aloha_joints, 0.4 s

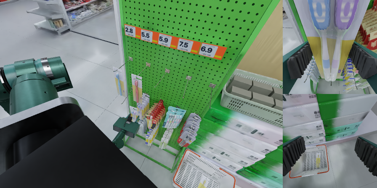R joints -103 79 117 -98 26 44 -11, 553 -468 835, 74 0 -67, -2 -100 -2, 80. L joints 95 94 -71 -59 -79 -53 58, 403 450 765, 90 32 -29, 33 -94 0, 58. Torso joints 10. Base. Head 42 48. Camera 39 55 1601, 50 45 -74, 67 -74 1
[1.666, 1.637, -1.247, -1.025, -1.381, -0.925, 1.005, 0.73, -1.799, 1.378, 2.038, -1.713, 0.455, 0.770, -0.195, 1.00, 0.010, 0.000, 0.000, 0.000, 0.737, 0.831]

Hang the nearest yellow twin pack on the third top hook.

[1.768, 1.667, -1.229, -1.159, -1.367, -0.947, 1.077, 0.69, -1.799, 1.378, 2.038, -1.713, 0.455, 0.770, -0.195, 1.00, 0.010, 0.000, 0.000, 0.000, 0.737, 0.829]
